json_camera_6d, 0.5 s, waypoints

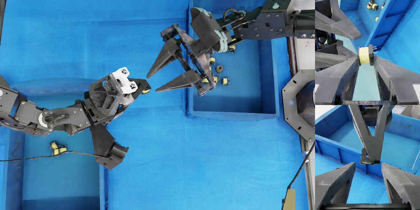R -4 -50 600, -84 54 10, -52 -84 16, 30. L -37 -37 601, 72 -32 61, -47 42 78, 14. Camera 802, 4 -21 -98
{"right": {"position": [-0.004, -0.050, 0.600], "rotation": [-0.170, -0.085, -0.982, -0.519, -0.839, 0.162], "gripper": 0.030}, "left": {"position": [-0.037, -0.037, 0.601], "rotation": [0.506, 0.849, -0.151, -0.472, 0.419, 0.776], "gripper": 0.014}}

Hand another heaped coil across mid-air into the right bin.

{"right": {"position": [-0.015, -0.041, 0.608], "rotation": [-0.180, -0.077, -0.981, -0.518, -0.840, 0.161], "gripper": 0.031}, "left": {"position": [-0.037, -0.037, 0.601], "rotation": [0.507, 0.849, -0.152, -0.470, 0.420, 0.776], "gripper": 0.000}}
